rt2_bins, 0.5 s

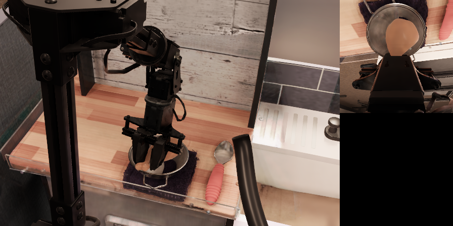R 217 -6 63, -35 5 -94, -16 -99 0, 18. Camera -211 -176 560, 71 23 -66, 30 -95 0

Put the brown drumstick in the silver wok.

0 124 131 128 131 157 133 255
